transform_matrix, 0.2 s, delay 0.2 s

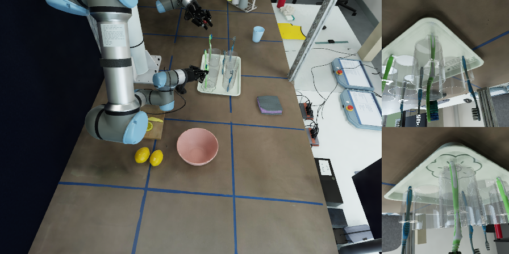R 433 -163 147, 74 60 -31, -61 79 8, 6. L 435 187 214, 68 -57 -47, 67 74 7, 42. Camera 403 -1121 985, -3 57 -82, 100 7 1
right matrix: -0.298 -0.607 0.737 0.433 -0.129 0.791 0.599 -0.163 -0.946 0.083 -0.314 0.147; gripper: 0.006
left matrix: -0.301 0.672 0.677 0.435 0.362 0.737 -0.570 0.187 -0.882 0.074 -0.465 0.214; gripper: 0.042

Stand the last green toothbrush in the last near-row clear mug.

right matrix: -0.297 -0.607 0.737 0.434 -0.130 0.791 0.598 -0.163 -0.946 0.082 -0.313 0.146; gripper: 0.004
left matrix: -0.302 0.670 0.678 0.435 0.362 0.738 -0.569 0.187 -0.882 0.074 -0.466 0.214
